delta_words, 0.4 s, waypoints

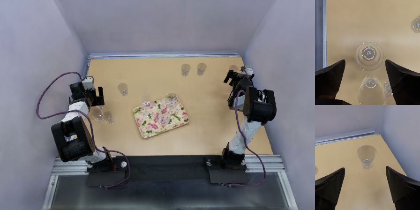R 463 827 658, 25 4 97, 97 0 -25, 83. L -376 857 504, -7 71 70, 100 2 8, 83. Camera 948, -1 88 48, 100 1 0

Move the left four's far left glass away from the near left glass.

R open 1 L right 1 down 39 away 18 tipnear 1 ccw 1 tipright 1 close 4
